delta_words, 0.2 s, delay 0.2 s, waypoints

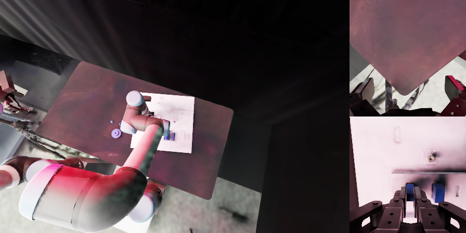R -184 933 294, 0 100 0, 100 0 -9, 9. L -723 679 281, 0 100 0, 51 0 -86, 85. Camera 976, 0 95 30, 100 0 0

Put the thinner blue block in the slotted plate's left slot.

R down 3 near 1 tipaway 0 close 9 L up 1
